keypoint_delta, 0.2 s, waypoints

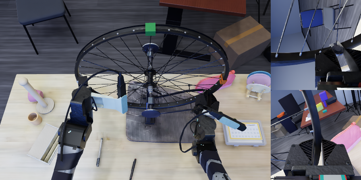R 297 856 451, 29 -2 96, 88 40 -26, 18. L -218 738 441, -18 36 92, 2 93 -36, 29. Camera 1117, -2 88 48, 100 3 0

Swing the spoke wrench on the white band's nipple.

R498499498507502497499498499 L497499487499437528500443502
